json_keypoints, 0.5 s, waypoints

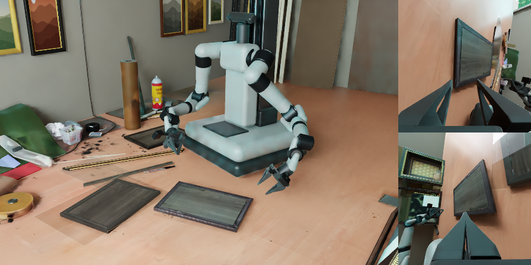R 408 66 175, 27 84 -47, 28 -53 -80, 0. L 227 453 111, 69 -34 -64, 42 -53 74, 50. Camera 1256 1504 883, -52 -78 -34, -83 56 0
{"right": {"points": [376.2, -35.4, 231.1, 405.2, 71.2, 183.0, 410.8, 60.5, 167.0]}, "left": {"points": [144.4, 494.1, 188.0, 241.7, 434.3, 137.1, 211.9, 471.3, 85.2]}}

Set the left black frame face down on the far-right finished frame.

{"right": {"points": [363.3, -40.7, 94.2, 401.5, 79.8, 87.2, 392.8, 51.4, 12.5]}, "left": {"points": [144.5, 494.1, 188.0, 241.8, 434.4, 137.0, 212.0, 471.4, 85.3]}}
